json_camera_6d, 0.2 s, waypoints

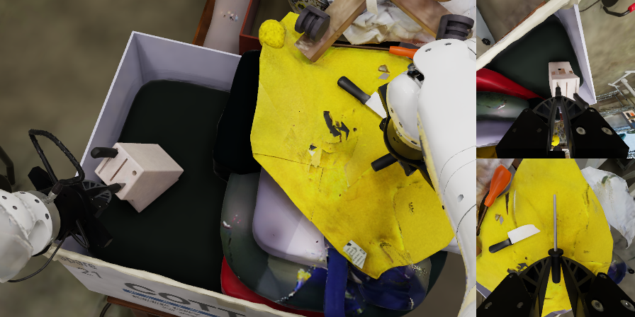R 216 -4 895, 6 24 97, 43 87 -24, 15. L -205 51 989, 32 -15 93, -74 -66 15, 11. Camera 1258, 0 -41 -91
{"right": {"position": [0.216, -0.004, 0.895], "rotation": [0.899, -0.434, 0.056, 0.435, 0.868, -0.239], "gripper": 0.015}, "left": {"position": [-0.205, 0.051, 0.989], "rotation": [-0.589, 0.739, 0.327, -0.740, -0.656, 0.149], "gripper": 0.011}}

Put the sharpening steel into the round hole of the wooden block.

{"right": {"position": [0.215, -0.004, 0.894], "rotation": [0.898, -0.436, 0.057, 0.436, 0.867, -0.240], "gripper": 0.000}, "left": {"position": [-0.199, 0.055, 1.003], "rotation": [-0.591, 0.739, 0.322, -0.738, -0.657, 0.154], "gripper": 0.000}}
